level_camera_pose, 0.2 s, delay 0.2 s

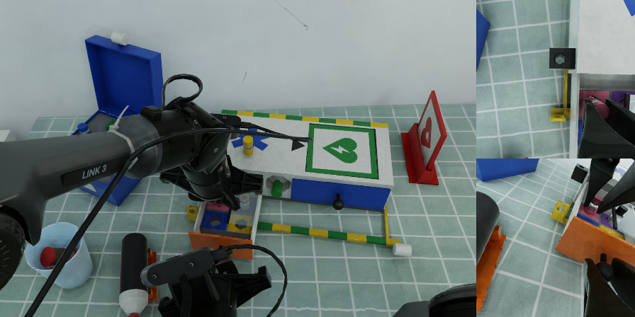R -51 516 269, 1 46 89, 94 -30 15, 18. L -53 506 374, 5 95 32, 98 1 -18, 15. Camera 557, -3 75 66, 100 4 0
R487629317501546589594470515018 L487626343505595532598501482015

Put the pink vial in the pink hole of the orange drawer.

R487629317501546589594470515000 L487626343505595532598501482030
